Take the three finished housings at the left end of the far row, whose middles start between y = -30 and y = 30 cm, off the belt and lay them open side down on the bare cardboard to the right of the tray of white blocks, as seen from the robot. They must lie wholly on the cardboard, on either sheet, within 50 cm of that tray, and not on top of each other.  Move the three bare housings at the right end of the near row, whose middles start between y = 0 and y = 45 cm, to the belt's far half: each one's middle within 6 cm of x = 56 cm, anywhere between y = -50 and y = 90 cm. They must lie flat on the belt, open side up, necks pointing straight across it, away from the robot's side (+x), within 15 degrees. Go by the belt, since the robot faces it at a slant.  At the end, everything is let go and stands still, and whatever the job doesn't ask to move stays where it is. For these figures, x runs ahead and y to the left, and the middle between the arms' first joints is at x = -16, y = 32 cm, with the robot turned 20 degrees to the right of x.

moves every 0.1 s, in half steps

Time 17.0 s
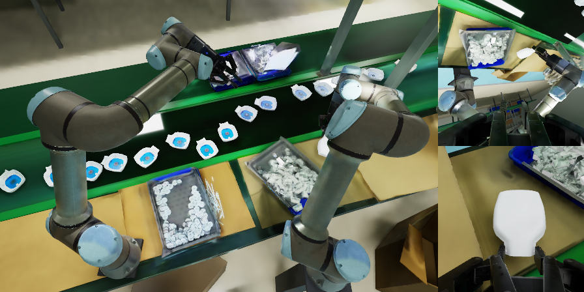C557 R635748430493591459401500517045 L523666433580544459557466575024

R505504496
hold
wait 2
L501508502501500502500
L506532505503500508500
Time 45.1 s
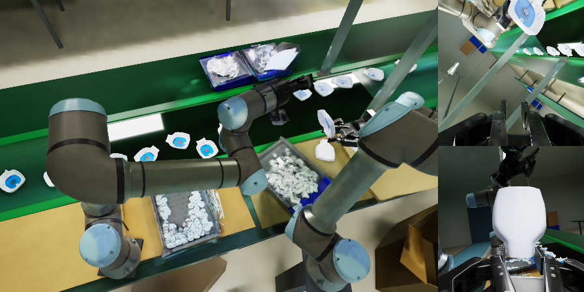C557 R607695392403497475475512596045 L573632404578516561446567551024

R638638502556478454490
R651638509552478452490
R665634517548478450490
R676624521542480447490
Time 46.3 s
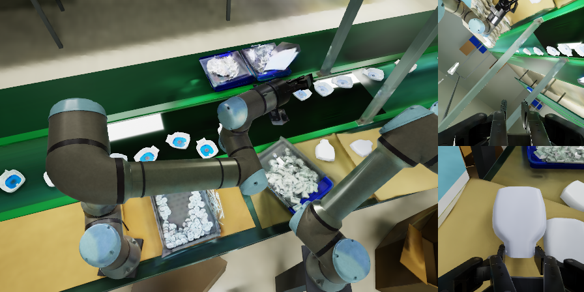C557 R696744403456586474440494580045 L573632404578516561446567551024

R580510509507496479490
R548506503505498486490
R521504501
R504502499
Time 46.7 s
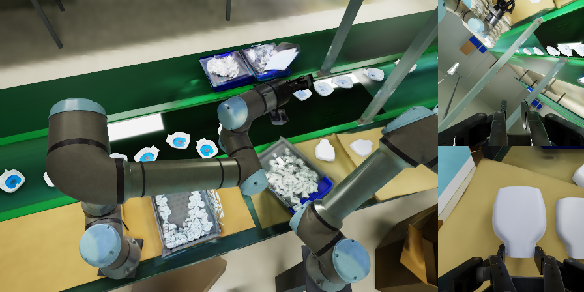C557 R705745404464590476439496579045 L573632404578516561446567551024

hold
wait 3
L500518510497500502500
L495564539490500513500
L483636579479500529500
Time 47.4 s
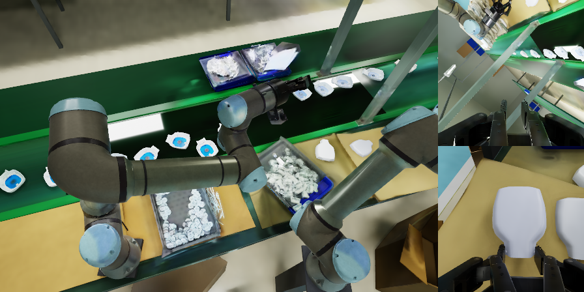C557 R705745404464590476439496579045 L572639409577522560443566549024

L458706616466498541500
L422762634452496550500
L437680589464496533500
L408698584454492533500
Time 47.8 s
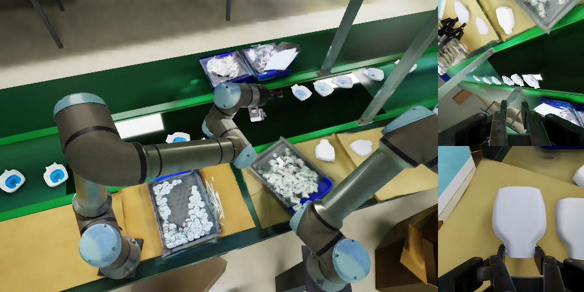C557 R705745404464590476439496579045 L561677428566554552426559532024

L368732582441488535500
L381702572449488529500
L367686544446486524500
L341694527436480522500
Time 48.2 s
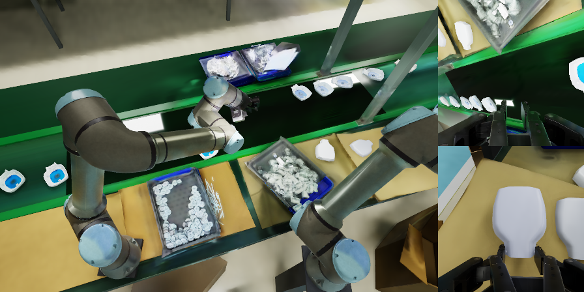C557 R705745404464590476439496579045 L537714440550580533414551505024

L358666526443482518500
L373634502449482512500
L374620491447480510500
L355630486442476510500
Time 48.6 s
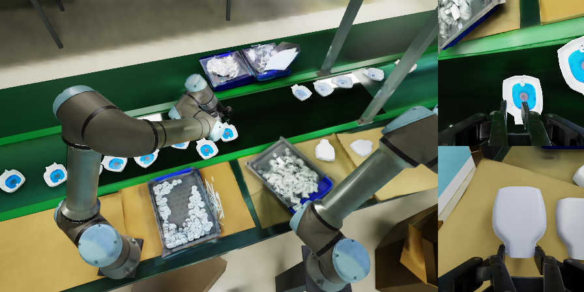C557 R705745404464590476439496579045 L510741441539592506411540476024

L412578485464484505500
L464534493484494502500
L490510497
hold
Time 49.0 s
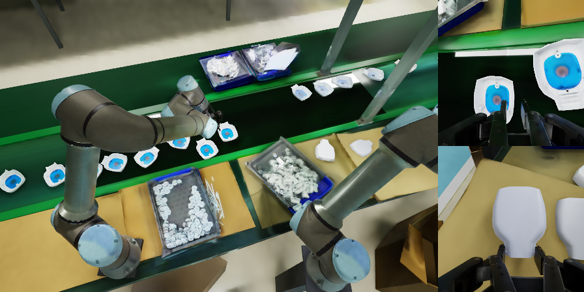C557 R705745404464590476439496579045 L502748439538593497412535468024

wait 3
R500506500 L504510499
R500512500 L507518499500502500500
R500518500 L509524498
R500522500 L510526497
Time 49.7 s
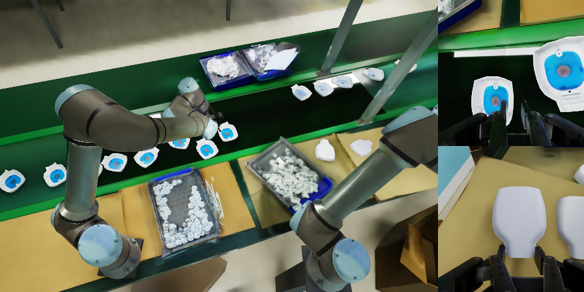C557 R705747404464590476439496579045 L503751439538593497412535469024

R500524500 L512524499
R500524500 L510528497
R499524498 L510526497500502500500
R499522498 L510528497
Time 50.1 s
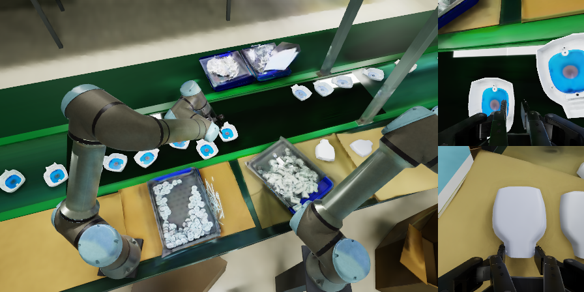C557 R705751404464590476439496579045 L505755439538593497412535469024

R499520498 L509524498
R500518500 L509522498
R500512500 L507512499500500500477
R500506500 L504506499500500500477
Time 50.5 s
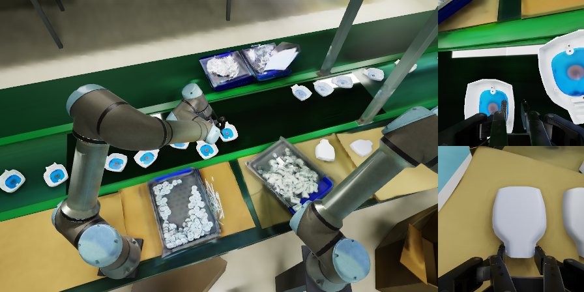C557 R705753404464590476439496579045 L506758439538593497411535469016

R499504498498500501518 L502502499500500500477
R499504498498500501518 L502502499500500500492
R500502500500500500518
R500500503500500500511
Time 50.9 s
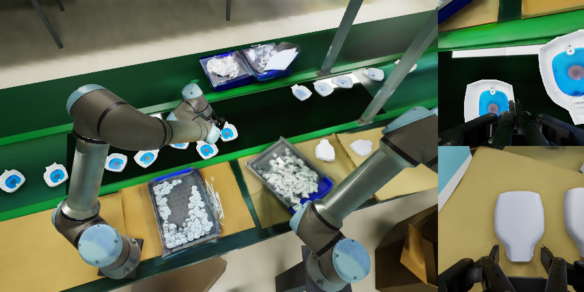C557 R705753404464590476439496579062 L506758439538592497412535469002

R498464501 L497480515
R500428500 L493460533
R500398500 L487438561
R501394502 L484434573
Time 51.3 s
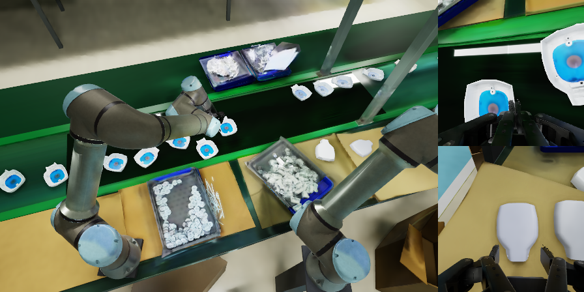C557 R705743404463590476439496579062 L505753443538593496411535469002

R500398500502500499525 L481436580
R500406500502500499525 L482446577
R500444500500500500524 L490468549
R501476502500500500511 L496486521
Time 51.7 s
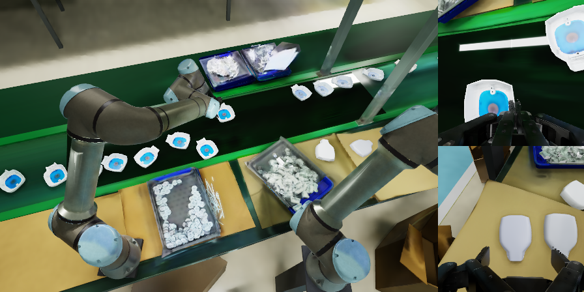C557 R705727404464590476439496579087 L502743457538593497411535469002

hold
hold
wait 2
L497504510500502500498
L495506519
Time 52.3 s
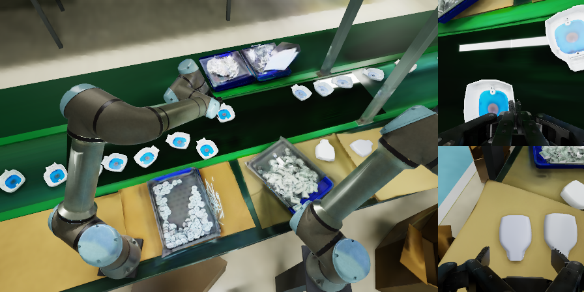C557 R705727404464590476439496579087 L502743458538593497411535470002

L492512526
L494516525
L494520522
L494522522500502500498
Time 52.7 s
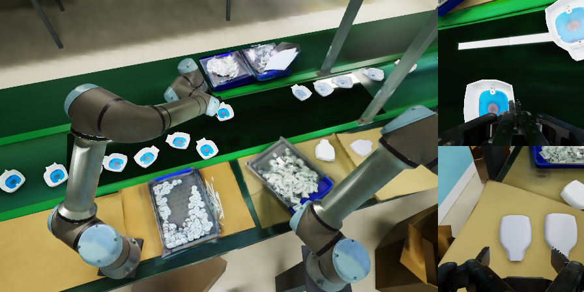C557 R705727404464590476439496579087 L501746462538593496411535470002

L493522521
L494522522
L495522519
L495524519
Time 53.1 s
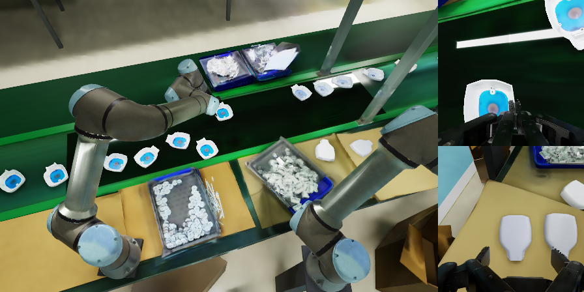C557 R705727404464590476439496579087 L500750465538593496411535471002

L496524518
L495524519500502500498
L496524518
L495526516
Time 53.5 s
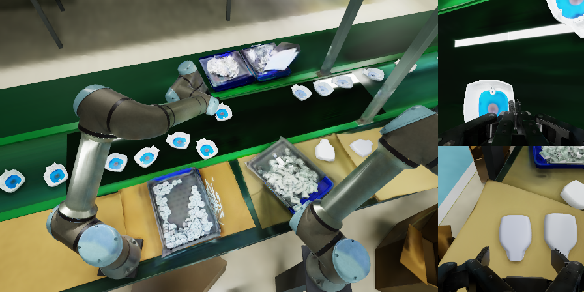C557 R705727404464590476439496579087 L500755468538593496411535472002

L497526510
L496524508
L498514504
L497508502
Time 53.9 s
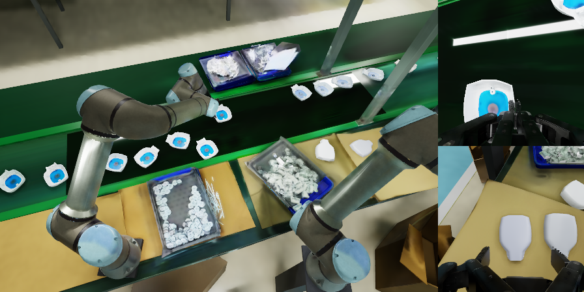C557 R705727404464590476439496579087 L499758469538593496411535472002

L500500503500500500522
L500498503500500500522
L500498503500500500521
L500500500500500500510
